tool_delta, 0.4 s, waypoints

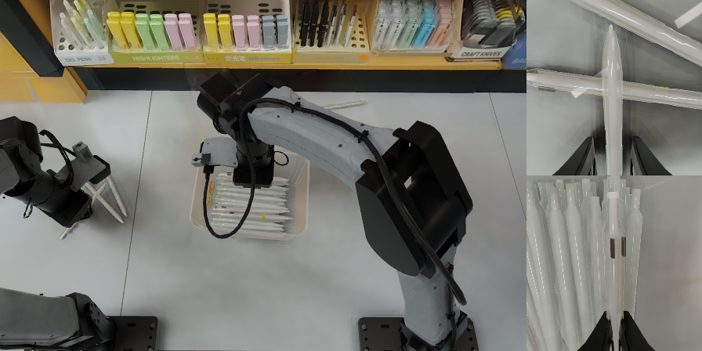R -10 666 287, 0 100 0, 8 0 100, 7. L -354 712 236, 6 100 8, 83 0 -55, 24. Camera 727, 1 92 40, 100 -1 0

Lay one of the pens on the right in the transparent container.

R499499503500500500493 L500500500500500500499
